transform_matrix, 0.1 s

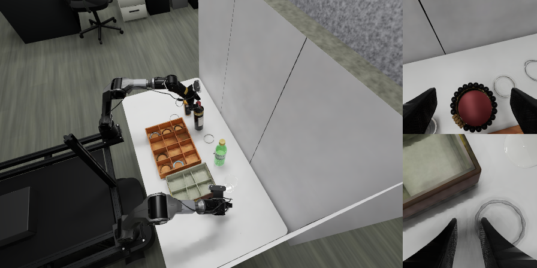R 426 -316 37, 13 32 -94, 91 -42 -2, 25. L 521 181 225, 57 -13 -81, -23 -97 0, 82. Camera 246 -579 1133, 20 52 -83, 93 -36 0
right matrix: 0.400 0.907 0.132 0.426 0.848 -0.421 0.321 -0.316 0.346 -0.017 -0.938 0.037; gripper: 0.025
left matrix: 0.787 -0.228 0.573 0.521 -0.186 -0.974 -0.132 0.181 0.588 -0.003 -0.809 0.225; gripper: 0.082

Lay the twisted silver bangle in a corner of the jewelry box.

right matrix: 0.400 0.907 0.132 0.426 0.848 -0.421 0.321 -0.317 0.347 -0.017 -0.938 0.037; gripper: 0.024
left matrix: 0.787 -0.228 0.573 0.521 -0.185 -0.974 -0.133 0.181 0.588 -0.001 -0.809 0.225
